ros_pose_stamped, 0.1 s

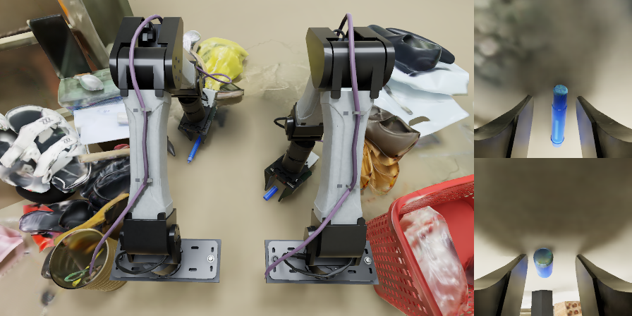R 218 -95 14, -21 16 -97, -70 -72 3, 46. L 404 148 19, 16 -4 -99, -29 -96 0, 41. Camera -85 3 743, 49 2 -87, 1 -100 -1
right_pose: {position: {x: 0.2181, y: -0.0954, z: 0.0138}, orientation: {x: -0.918, y: 0.376, z: 0.126, w: 0.034}}
right_gripper: {position: 0.0463}
left_pose: {position: {x: 0.4036, y: 0.1483, z: 0.0188}, orientation: {x: 0.986, y: -0.148, z: 0.081, w: 0.010}}
left_gripper: {position: 0.0414}

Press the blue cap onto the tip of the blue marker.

right_pose: {position: {x: 0.2271, y: -0.0917, z: 0.0149}, orientation: {x: -0.919, y: 0.374, z: 0.115, w: 0.048}}
right_gripper: {position: 0.0467}
left_pose: {position: {x: 0.4036, y: 0.1478, z: 0.0188}, orientation: {x: 0.986, y: -0.148, z: 0.081, w: 0.011}}
left_gripper: {position: 0.0419}
